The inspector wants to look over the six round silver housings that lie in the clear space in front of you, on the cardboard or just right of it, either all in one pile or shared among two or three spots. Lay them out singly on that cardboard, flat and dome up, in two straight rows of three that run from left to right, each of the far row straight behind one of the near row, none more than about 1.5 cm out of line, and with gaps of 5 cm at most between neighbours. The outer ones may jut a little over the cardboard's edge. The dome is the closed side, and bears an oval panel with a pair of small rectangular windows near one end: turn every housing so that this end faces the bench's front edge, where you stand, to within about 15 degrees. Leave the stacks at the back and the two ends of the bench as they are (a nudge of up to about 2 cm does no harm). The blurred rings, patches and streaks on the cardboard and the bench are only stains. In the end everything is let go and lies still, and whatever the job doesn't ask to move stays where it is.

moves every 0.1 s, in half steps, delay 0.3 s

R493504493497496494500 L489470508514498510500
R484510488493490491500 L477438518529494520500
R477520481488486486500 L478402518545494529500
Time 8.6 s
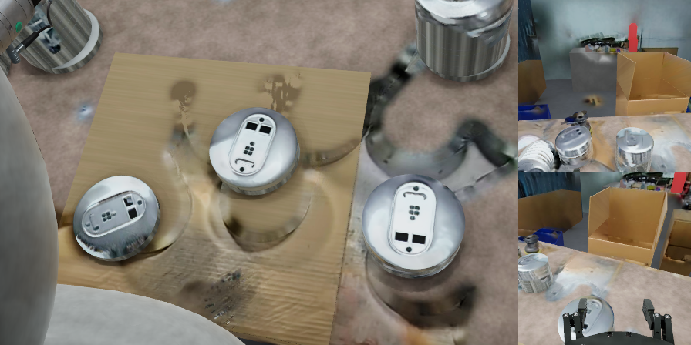C563 R554636382489523597599499511070e539661254 L416637404528525593596498471069e380663279

R474524476487484482500 L486380512554494536500
R473528472485482482500 L505368495561498537500
R473532470483482482500 L520364483563500537500
R477534467483484482500 L542368461565504538500
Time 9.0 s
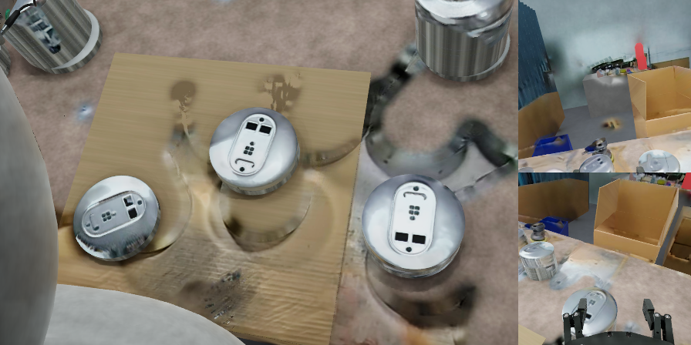C563 R551638380485529594598492518070e543659252 L411621407522504598595520478069e374661281

R476536465483484484500 L558368446567508538500
R479534469484486486500 L565394439558510531500
R483532472486488488500 L563418439549508527500
R483534470486488488500 L579432421553510528500
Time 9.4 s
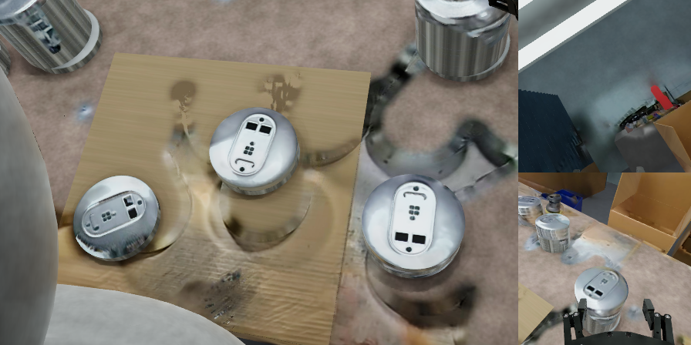C563 R546644373477541588594484531070e551654247 L417592401526464590585552496069e365656284

R482538466484486488500 L592434402560514531500
R484536466484488488500 L595456400554516532500
R487534468486490490500 L590470403549516529500
R484536466486488490500 L591488398547516529500
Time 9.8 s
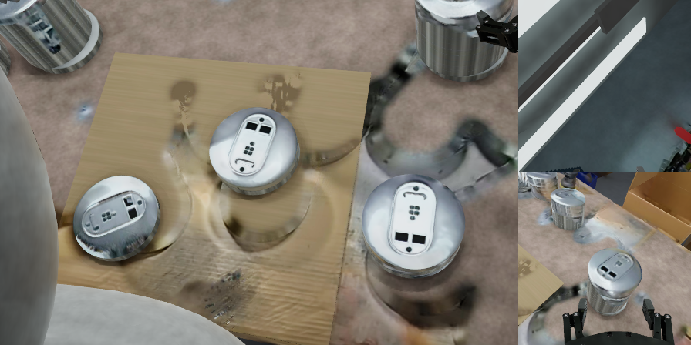C563 R543650367474552581589480542070e556650243 L432574385543439566572567516069e360652288

R486538466486488490500 L593502396547518529500
R486536466486490490500 L594520392547520531500
R486538464484490490500 L592532390547520531500
R486538462485490492500 L590552392547520531500
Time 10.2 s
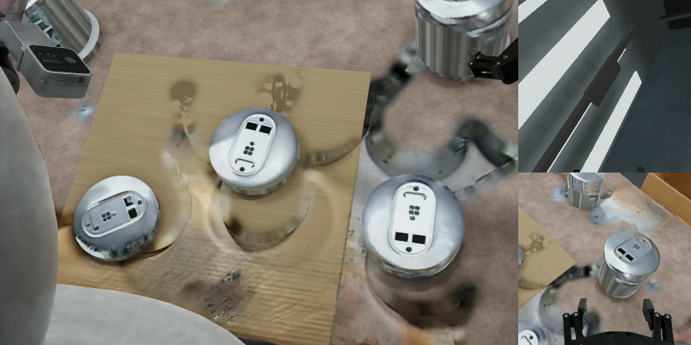C563 R541656361472561574584478550070e560646239 L452569363563431535560572535069e358649292

R488538463485490492500 L588566393548520533500
R488536465487490492500 L577572409541518530500
R491534467487492492500 L564570421537518527500
R489532467487492494500 L560578430533516529500
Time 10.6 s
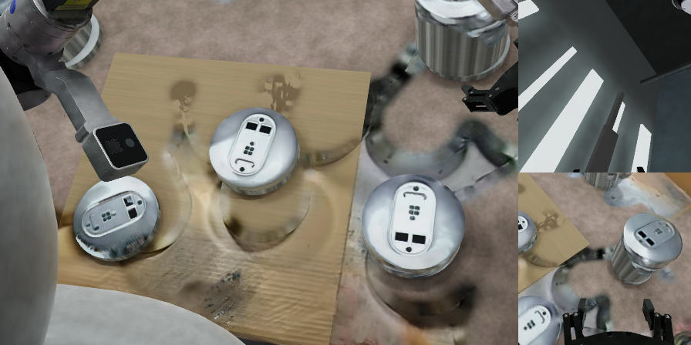C563 R538663354471570565579479558070e563642236 L471578339581442500549569553069e358645297

R489532469487492494500 L556584432533516529500
R488536463487492492500 L558608430538518532500
R487540459485490492500 L560628430542520538500
R487538459485492494500 L550626443540518538500
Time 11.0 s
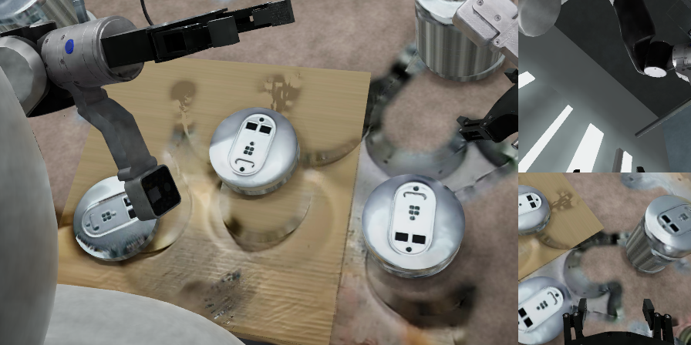C563 R536669348471577557574480564070e566638234 L485594323590464476542562566069e360643302

R490534463487494494500 L538614460534516533500
R487536459485492494500 L534630470536516537500
R487540456483490493500 L532650475541516544500
R487536459485492492500 L524638488539514542500
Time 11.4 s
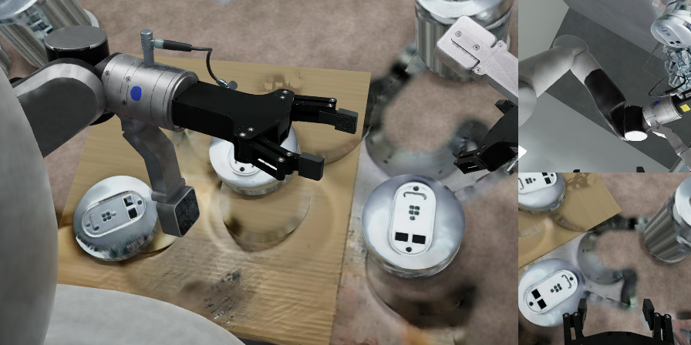C563 R534676341472583548570483569070e567635233 L495620310591499459536551578069e365639309

R488532461485494494500 L518620497534512537500
R487534457485492494500e514472502 L512626514537510541500
R487538454483492493500e517470503 L508640527542510546500
R486538450481492493500 L501634544544510548500
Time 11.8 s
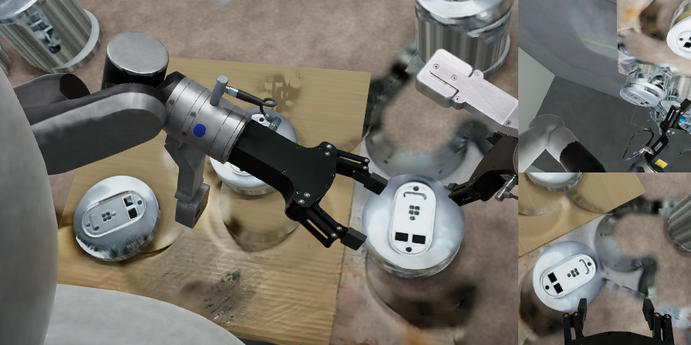C563 R532682333474589538565487574070e569631232 L501649307581537456531537588069e372633317

R485534454483492493500 L497628555544508550500
R487530459485492494500 L496602561539504544500
R488526461487494496500 L495580558535504539500
R491522469489496496500 L494558554529502532500e570444519
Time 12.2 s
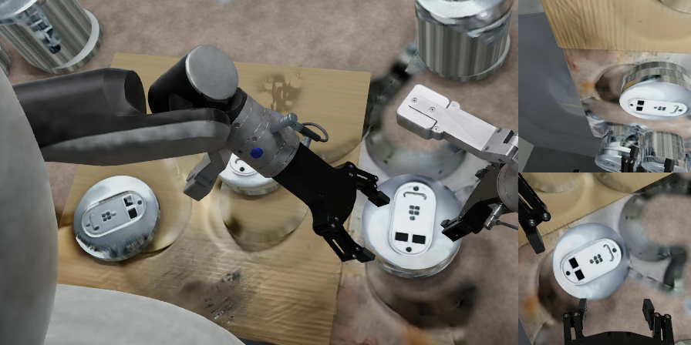C563 R530690324476594526561494579070e572627233 L501678314560573468527519594069e385625324

R489518471489496496500 L493544548526500526500e563444514
R496510485493496497500e507486507 L495522535517500516500
R497502496e505488503 L500506510505502505500
hold
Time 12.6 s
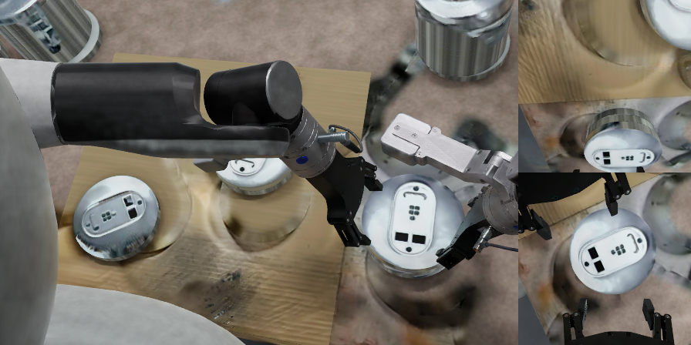C563 R527695317479596517558499581070e573625234 L500694325537592487525504597069e399617328

hold
R501502496
R501502496
hold
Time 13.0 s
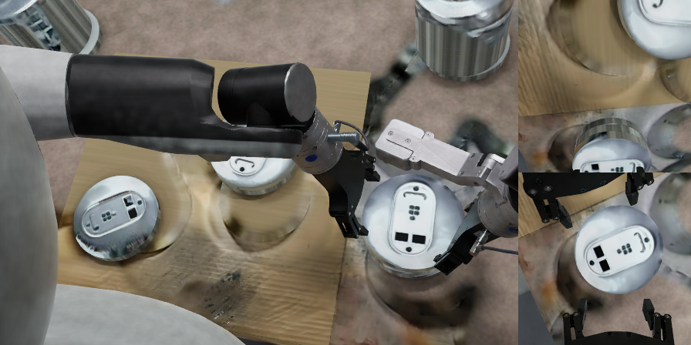C563 R527695316479597515557500582070e573624235 L500695328533594491526500597069e403613329

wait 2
R503514495497514496500 L494514511497512494500
R506530489493526491500 L490530524496524486500
R499544480489530492500 L483546547496530485500
R492526489493520493500 L487530532497518492500e509482503
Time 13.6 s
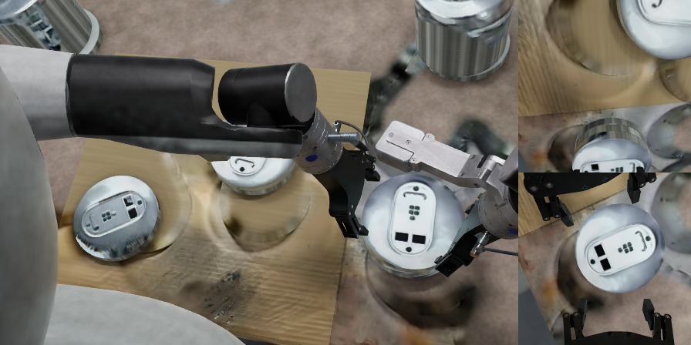C563 R528696315481597515559499581070e573624235 L500696328534593489528500596069e403613329

R492528485488524490500e544390586 L490534536495520493500e522488500
R507534491490518485500e540402583 L500536522497518492500
R527544492492518485500e524432563 L493544517
R534538499496514486500e513462541 L505532491
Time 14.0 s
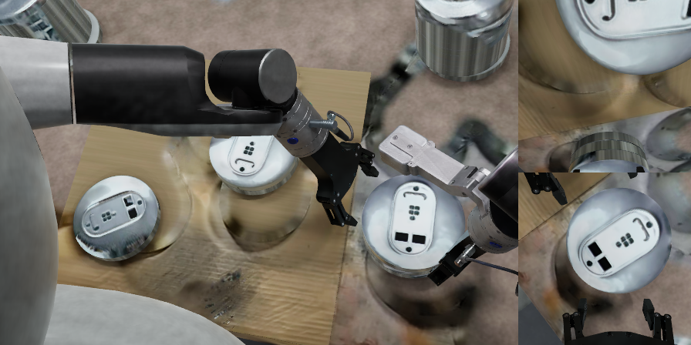C563 R526702313485598512571502570070e572626237 L499702334540589479546501589069e403612329

R518524509499506492500 L509526491
R492510515 L512516488e518496497
R483506511 L512508486e518490499
R482502511 L513500490
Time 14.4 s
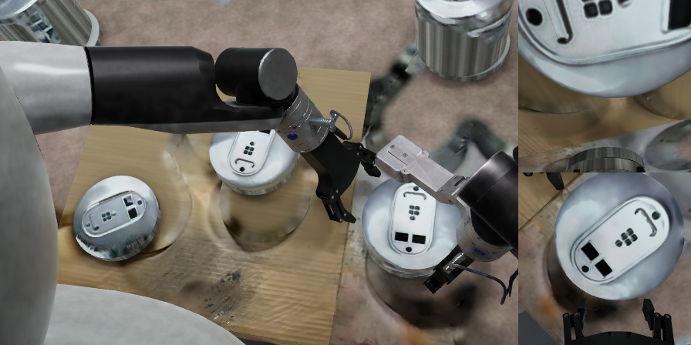C563 R528709312493599509577500564070e576617247 L499710336541588477549500587069e407613328

R480498513 L516498487
R485496510502500500495e499496520 L510498488500500498495
R490494512502498502495 L511496490500502498495
R490492512503498504495 L511494490500502498495
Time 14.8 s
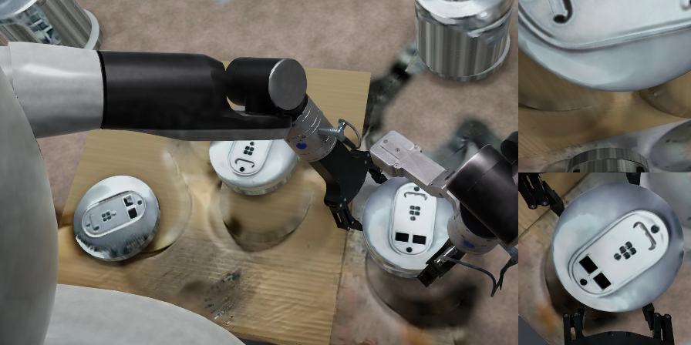C563 R526710313493599508577500564070e575620249 L501711334540589477549500587070e409613328

R487492510505498503492 L511494490498502498506
R487484508505498503495 L508486487
R487476506503498504492 L510478486
R487464508503498504492e506474509 L510466486
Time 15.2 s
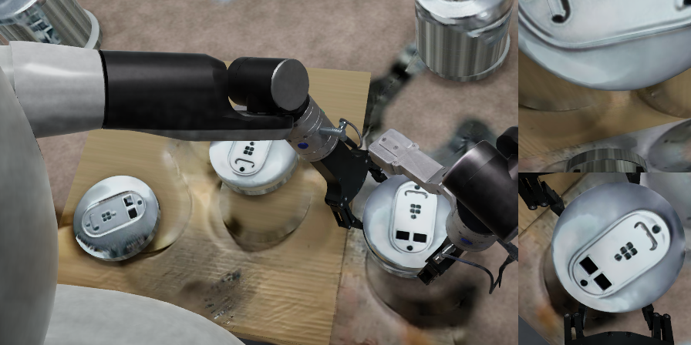C563 R526710314494600508577500564068e576618251 L501711335540589478549500587068e410612328

R487458510502498502492 L510458486
R488470514504498501495 L512470488
R488484514507498503500 L512484488
R487492508 L511492482
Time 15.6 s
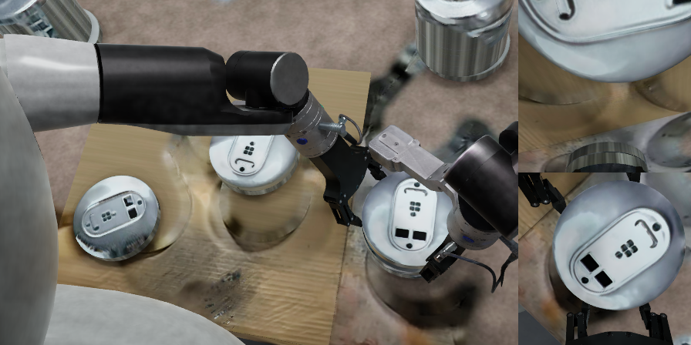C563 R526706313494600507577500564061e576615251 L500707335539589478549500587068e409611329

R487494508 L509492482
R485494508 L510494484
R485494508 L512494484497500496506
R487494508 L512494484
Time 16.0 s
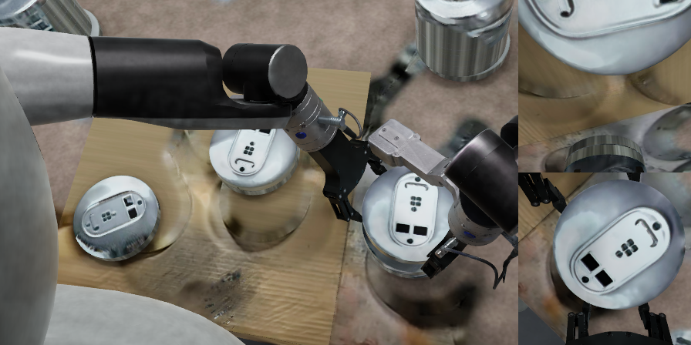C563 R526704314494600508577499564060e577612252 L500705335539589478549500587067e408609329

R485494508 L509494482
R485494508 L509492482
R485494508 L510494484
R485496508 L512494484
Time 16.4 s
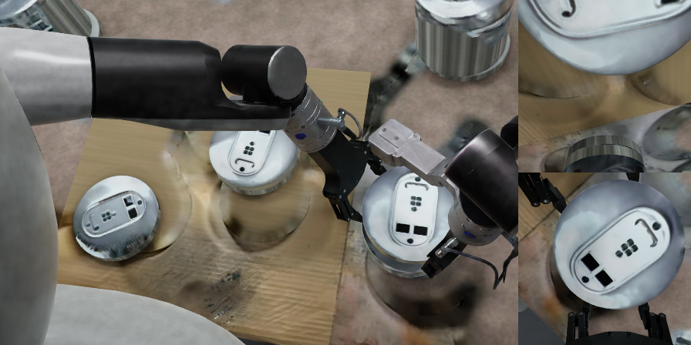C563 R526704314494600508577499564060e577612251 L501705335540589479549499587067e408609329

R485496508 L512494484
R485494508 L512494484
R468496503 L494494477
R451496496 L475494472
R419494489503498504495 L443496462
R398494480503496504506 L422498454
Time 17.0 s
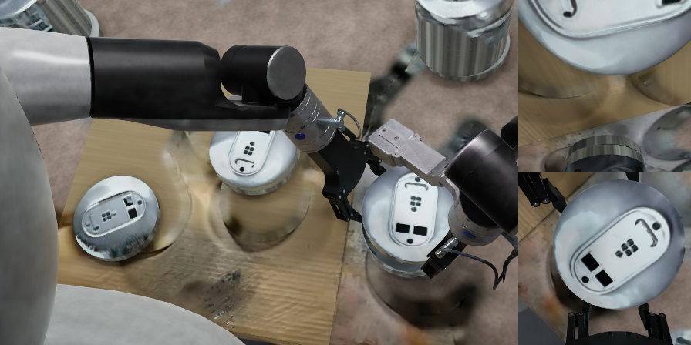C563 R526704313495600508577499564059e577613252 L500705335540589479549499587067e406609329

R387494477505494505500 L413498449
R387496476503496506500 L413498449
R386500474503498506500e468538566 L413502447495504497506e426470496
R386502474503498506500e461532575 L413504447495502497500e432468493
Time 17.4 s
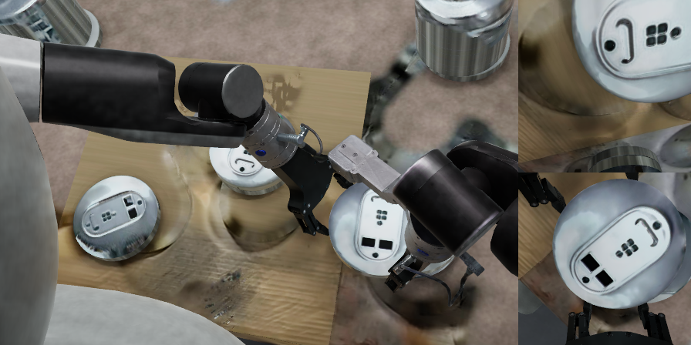C563 R512704309495600508577499563058e575617257 L487705330540589479548499588066e394606331

R417518485503496504506 L441520459
R442536495505496503500 L469540469
R463536496 L489536469495504497500
R469526497e484504529 L495526470493504497500
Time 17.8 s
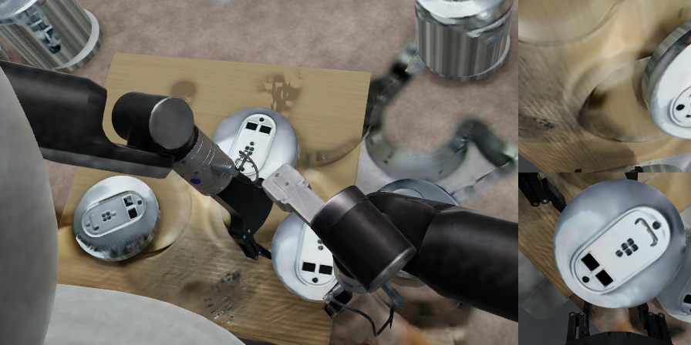C563 R493706302494600508577499564057e569625267 L468708324540589479548499588065e379602330

R478514503e491490530 L504514477495502497500
R485504510 L511508480495502497500e513500504
R488498512 L514500484495502497500e513496504
R487494510 L514494484
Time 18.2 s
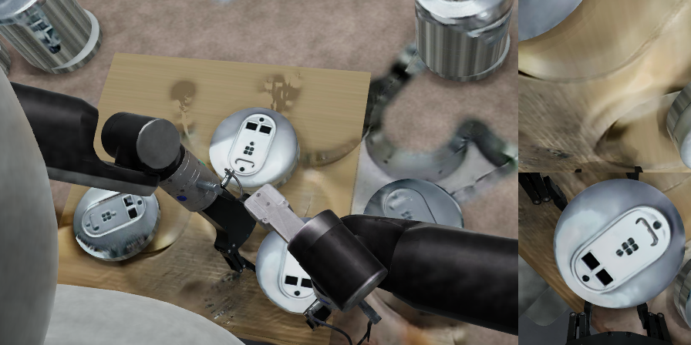C563 R488714300494600508577500564056e565629272 L462715322539589479549499587065e377605329

R487494510 L513492482497502494500
R487494510 L513492482497502494500
R487494508503500504506 L513492482497502496500
R487494508 L513492482495502497500
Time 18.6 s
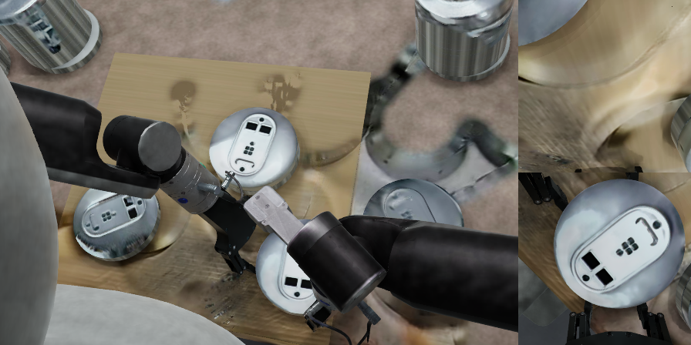C563 R488715300494600508577499564056e565628273 L462716322539589479548500587065e378605329

R487494508 L513492482495502497500
R487494510 L513492482495502495500
R487494510 L516492483497502494500
R487494510 L516494483497502496500
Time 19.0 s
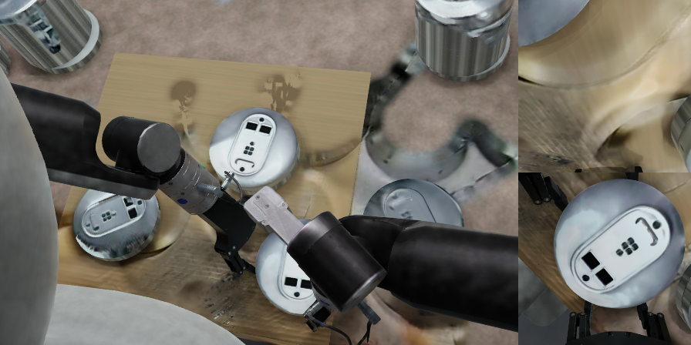C563 R488715300494600508576500564056e565628273 L462716322539589479548500588065e378604329

R487492510 L513494482495502497500
R487492508 L513492482495504497500
R487492508 L513492482495502497500
R487492510 L513492482497502494500
R487492510 L513494482497502494500
R487492510 L513494482495502497500
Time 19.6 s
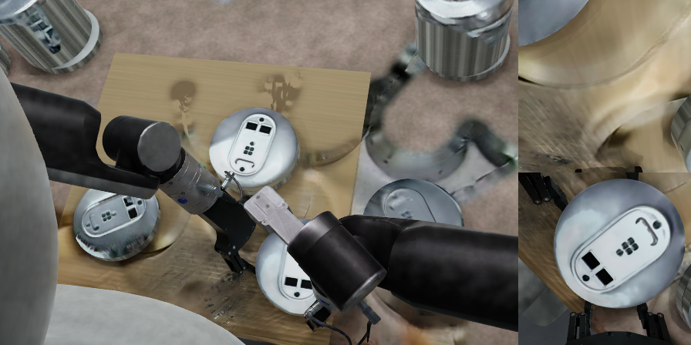C563 R488715300494600508577500564056e565628273 L462716322539589478548500588065e378604329

R487492510 L513494482495502497500
R487492510 L513494482497502496500
R485498506 L513498478497502496500
R484502503 L510502474495502497500
R489504496503500504514 L503504481495504497514
R497504494 L497504494495504495500
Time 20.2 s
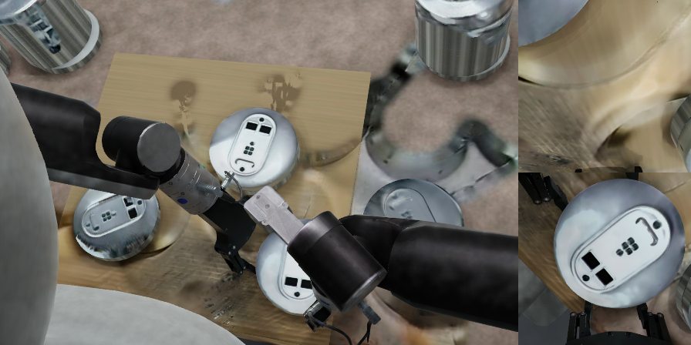C563 R488715300494600508577499564056e565628273 L462716322540589479548499588065e378605329

R503498495502500502496e507484503 L495500497
R505496493500500500492e507480507 L494498499
R506468497500498500492 L494470501
R502442498 L496442501
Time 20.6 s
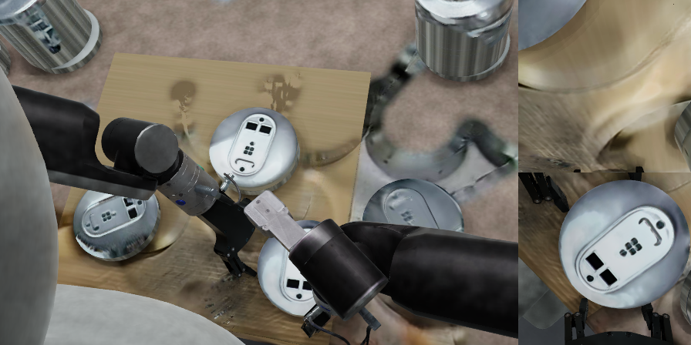C563 R488716299493599509577500564066e565628272 L462717321541588477550500587068e377605329

R476460512504490501512 L462456504502490502500
R449488522509482505513 L425482502505480503500
R419498541507472507509 L388498508504470510500
R404498556507464509500e439506585 L373496518502462512500
